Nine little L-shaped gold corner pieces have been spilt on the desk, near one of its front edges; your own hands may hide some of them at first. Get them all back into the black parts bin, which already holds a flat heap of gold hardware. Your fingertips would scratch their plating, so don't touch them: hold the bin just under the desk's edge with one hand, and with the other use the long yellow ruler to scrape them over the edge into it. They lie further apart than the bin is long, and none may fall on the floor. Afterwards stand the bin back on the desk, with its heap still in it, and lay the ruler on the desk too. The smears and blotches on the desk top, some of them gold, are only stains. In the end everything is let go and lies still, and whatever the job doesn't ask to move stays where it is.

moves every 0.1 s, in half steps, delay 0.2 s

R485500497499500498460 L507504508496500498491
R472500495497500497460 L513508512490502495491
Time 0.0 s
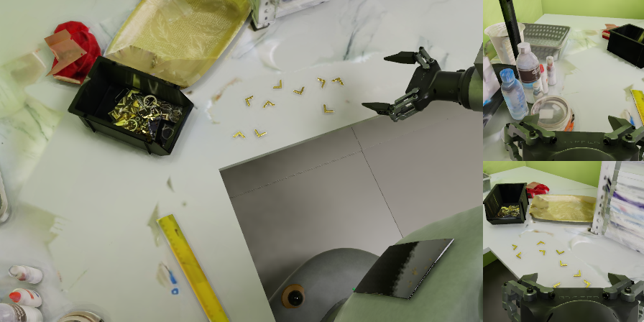C572 R557712358430559539548498588103e665663257 L443710233456558569585502553103e561678148

R445494492499498496461e507514557 L524510524485506492493e459480456
R430494489499498493481e507522578 L529512530484506490500e388390364
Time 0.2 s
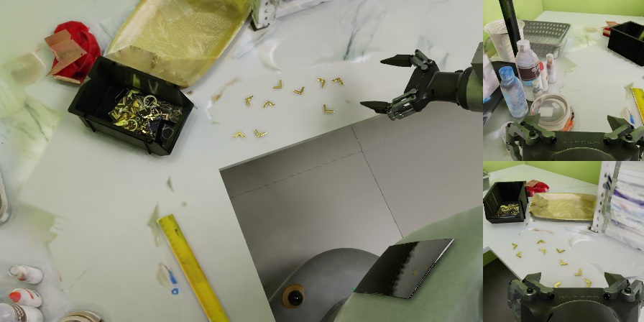C572 R556712357431561539548499588085e665664258 L444711233456560567585502553099e560677147

R427494483498496494493 L536514532484506490500
R427492486498496494500 L545526527478508487500e313340379
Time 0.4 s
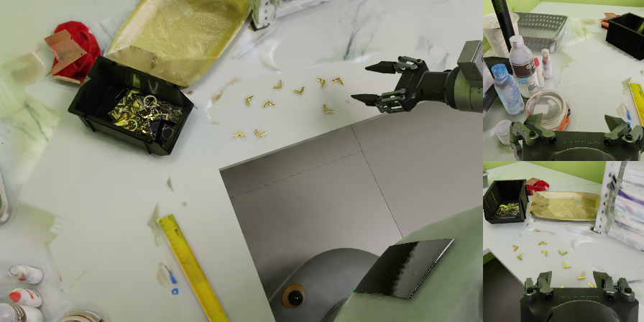C572 R551713357433563539548498587060e666665264 L446712236459564565585502552095e554672140

R427496486496496493500e532438692 L545524530478508487500e302366428
R425500480498494491500 L542522530477510488500
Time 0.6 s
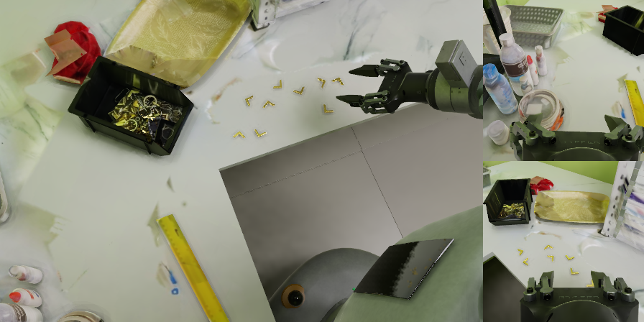C572 R543712356434564538548498588057e667665276 L448713239462569561586502551094e538658126

R454500487499496496500 L528512520486506493500
R451496489499496496500e474480610 L524510522489506494500e394460512
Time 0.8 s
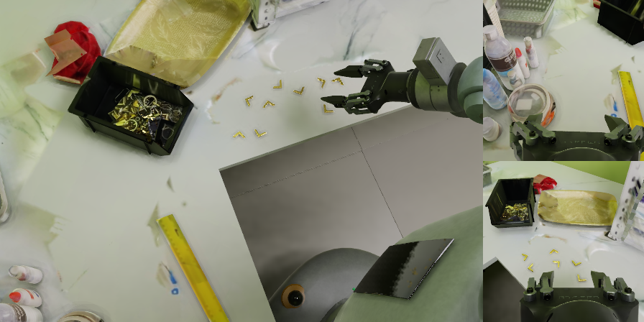C572 R536712355435567536547498588057e670660294 L452716242466576556587502549094e519646120

R440498489496498493500e454476646 L529516525485504489500e362454527
R426494490499496490500 L535516531481508490500
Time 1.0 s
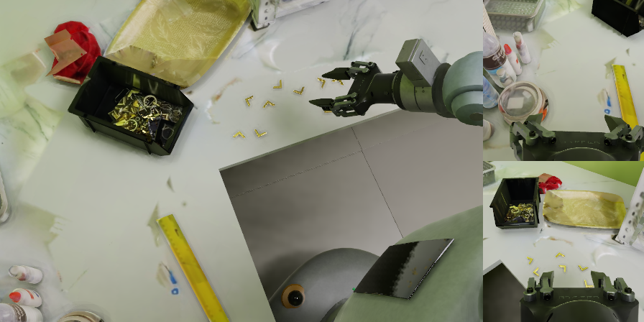C572 R531712353436568535546498589057e667659306 L455717244469579553588502548094e506641121

R452496497 L521508521488506495500
R451494498500498497500e446498576 L518508521490504495500e397450549
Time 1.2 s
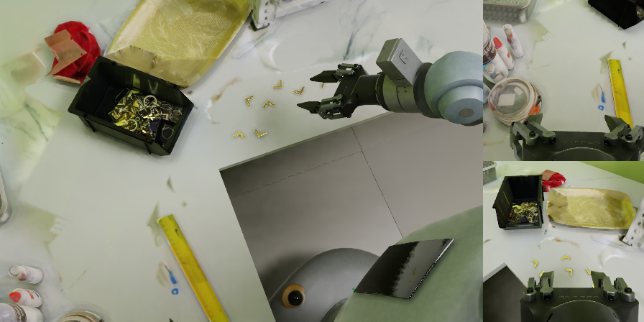C572 R525713351438571533546498589057e663657319 L458719247474583548589501547094e493636123

R440500491496498493500e424498595 L529514525488504492500e362418580
R427494495499496493500 L532518525485506495500
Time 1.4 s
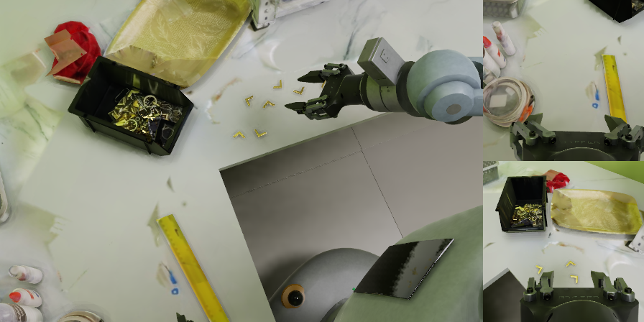C572 R520712351439572533545498589057e656658329 L460720249476586546589501545094e481633128

R452492499 L519514513490504498500
R451494498499498496500e434502552 L517512514493504498500
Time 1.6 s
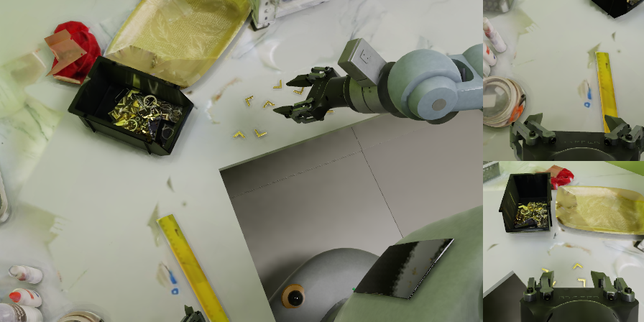C572 R514713349441575531544498590057e649658337 L464721252480588542590500544094e468625136

R438500493496500493500e410502565 L525518520490500495500
R421492497499500493500 L532518525489502496500e419442629
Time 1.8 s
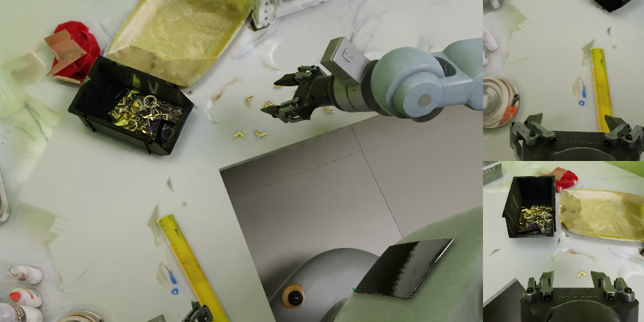C572 R509712349442576530544497590057e642660343 L466723253481590540590500543094e458617146

R451494498 L519512516493502498500
R451494498500498497500e437496531 L520512514496502498500
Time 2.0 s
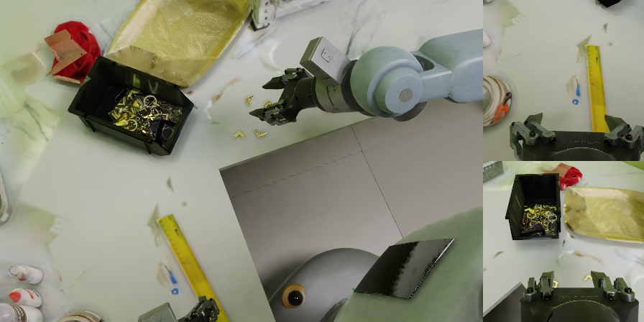C572 R503713348445578529544497590057e633661349 L469724256483592536590500543094e451612156

R441500493496498493500e416492538 L525516520495502497500
R424494495498498494500 L535520525495504497500
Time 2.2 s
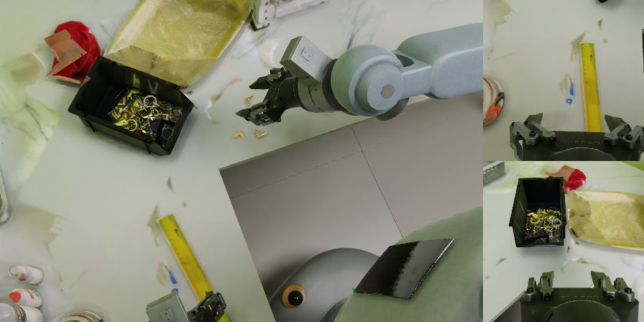C572 R498712347446579528543497590057e625662352 L472725257484592535591500542094e446609165

R452496502 L519512516
R452500497498500494500e435486522 L520512514496500498500
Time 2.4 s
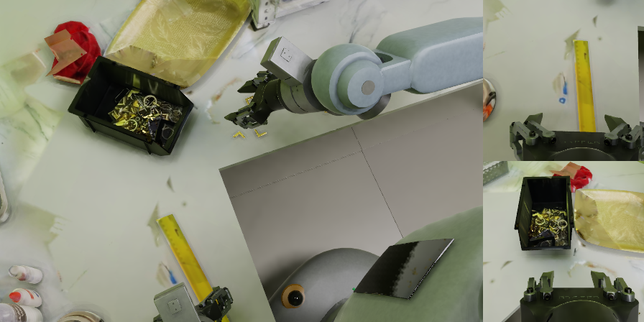C572 R491712346448581527542498591057e617661355 L475727260485593533591500541094e442609173

R441502493498500491500e413482525 L525514520495500497500
R422492496499498493500 L534518526495502497500
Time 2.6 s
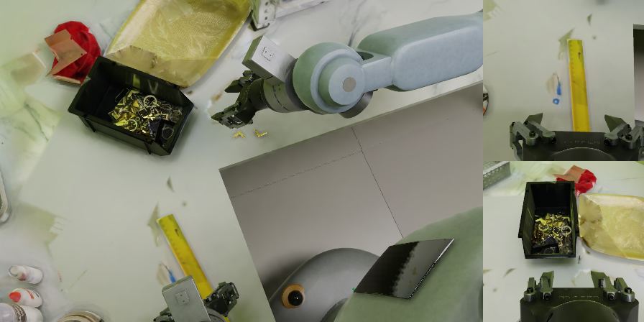C572 R486712345449582526542498591057e609662357 L477728261486594532591499541094e440609179

R455498500 L519512516
R453498501499500496500 L505504506
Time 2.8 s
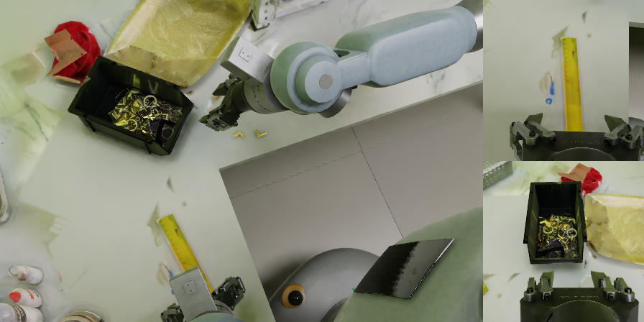C572 R480712344451584525541497591057e601660360 L480730263487594530591499541094e438610186

R441502493496500493500e421468513
R424496492496500493500e404462512
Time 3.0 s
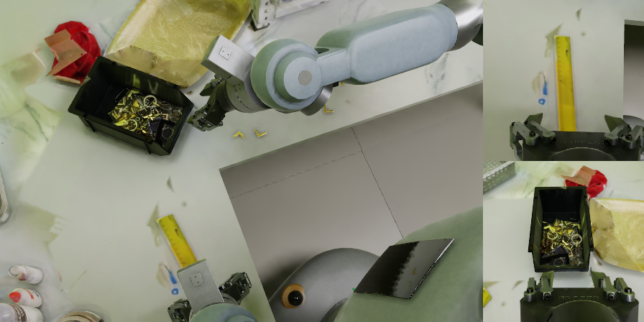C572 R475712343452585524541497591057e594660360 L482731265488595529591499540094e437611190

R453496504
R455498500500500494500
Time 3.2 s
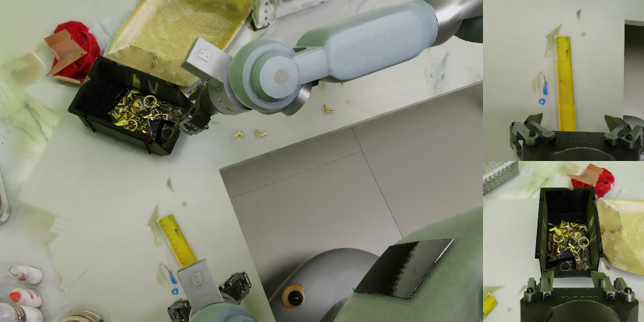C572 R469712341455586522540498592057e587657361 L482731265488595529591499541094e437611190

R442502494498500491500e425464499
R431496491496498493500e418452500
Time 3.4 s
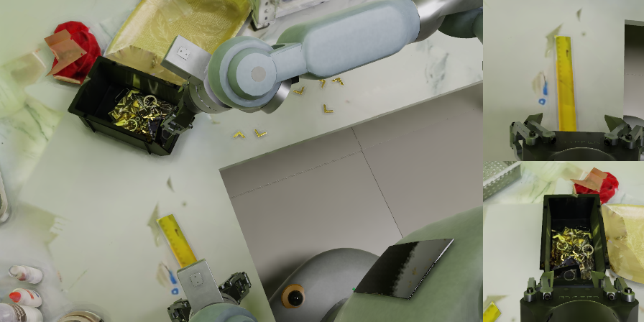C572 R464712341456587522540497592057e580655361 L482731265488595529591499541094e437611190

R453494507
R463498503499500496500
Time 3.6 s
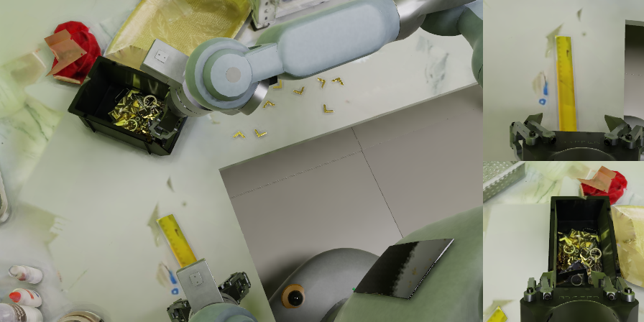C572 R458712339459589520539498592057e573652361 L482731265488595529591499541094e437611190

R465502496e456460498
R465498496499500496500e456452498
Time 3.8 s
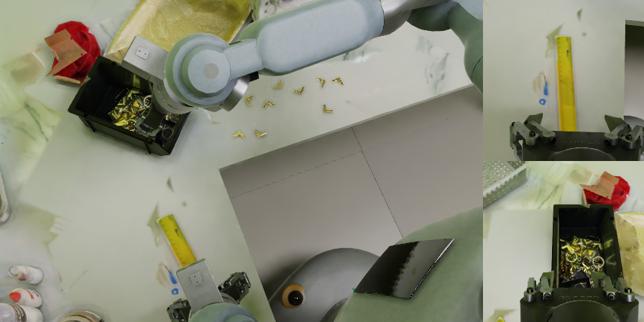C572 R453712340460589520539497592057e567649361 L482731265488595529591499541094e437611190

R473496502
R477498501
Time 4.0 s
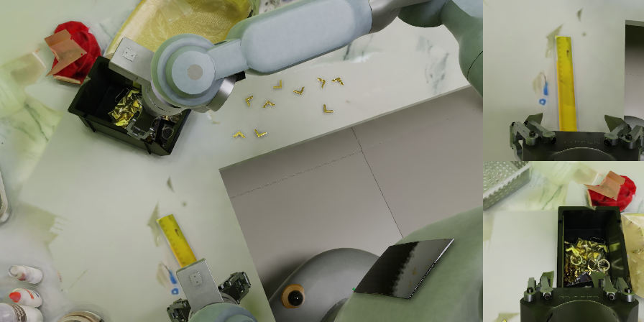C572 R450712339461590518539498592057e563645361 L482731265488595529591499541094e437611190

R483500499499500498500e479462500
R486500499e479448503
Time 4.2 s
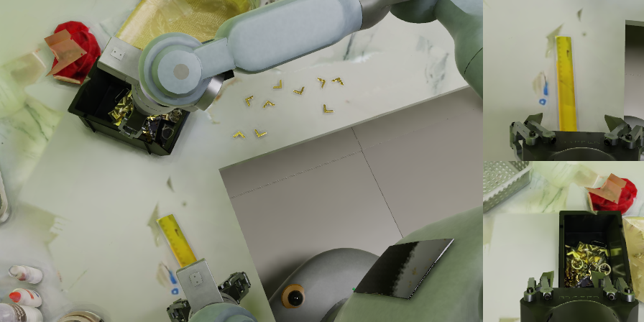C572 R447712339462591519539497592057e560642360 L482731265488595529591499541094e437611190

R485494505502500499500
R487498501
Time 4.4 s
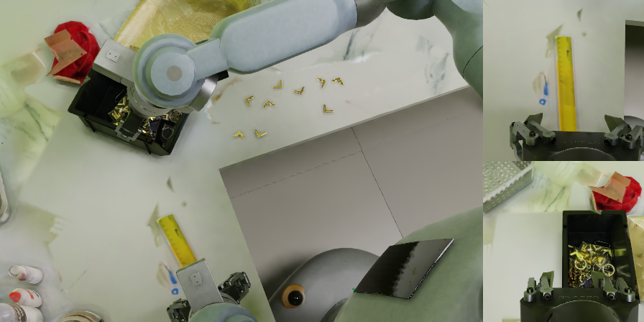C572 R446713338463591518539498592057e558640360 L482731265488595529591499541094e437611190

R487500498e479462497
R489500499499500498500e480452499
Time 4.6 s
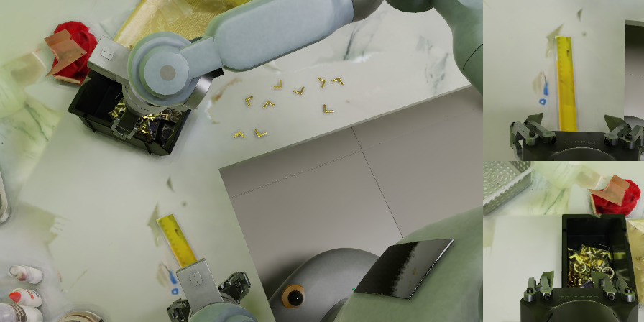C572 R444712338463591518539497592057e556636360 L482731265488595529591499541094e437611190

R491494505
R495496504
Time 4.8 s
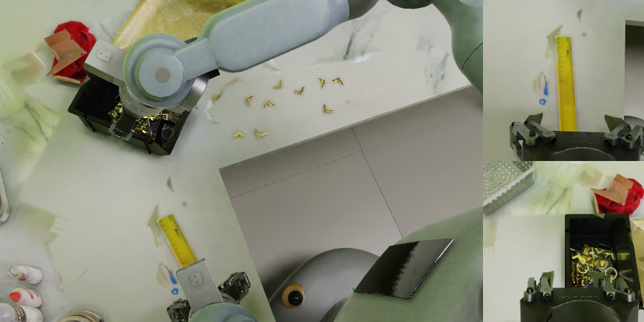C572 R443713338463591517538498592057e555633360 L482731265488595529591499541094e437611190

hold
hold
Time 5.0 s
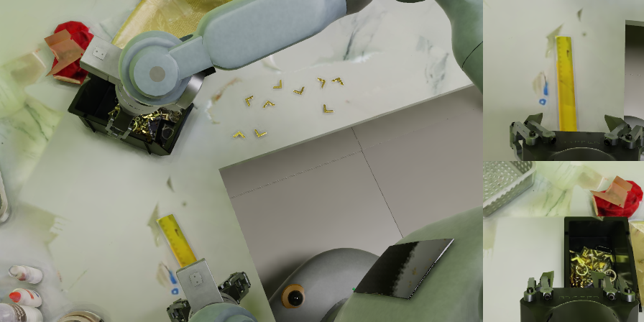C572 R443712338464591518538498592057e554630360 L482731265488595529591499541094e437611190

R490520495500502500494 L500506497504500502500
R482540489500502500494 L500510494508498503500
R481560493e470506484 L507522483514494507500
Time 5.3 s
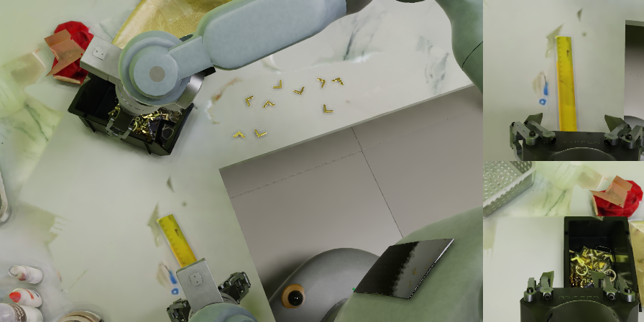C572 R442712338464591518539498592056e553631359 L481731265487594530591499541094e437611190

R481560503e473498484 L509526479519492510500
R485538513 L516526476512494505500
